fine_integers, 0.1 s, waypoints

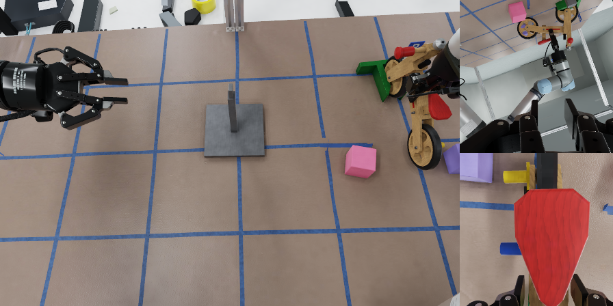R 618 -472 127, 4 0 -100, -8 100 0, 48. L 492 188 377, 6 -97 -24, 94 -3 33, 30. Camera 179 -17 801, 41 4 -91, -2 -100 -6
61793,-47195,12675,-1235,30964,-42,4820,49190,18819,37703,15174,11329,-8134,3002

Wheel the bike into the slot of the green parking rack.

61804,-47210,12616,-1238,31020,-46,6224,49198,18754,37658,15138,11280,-8081,2987
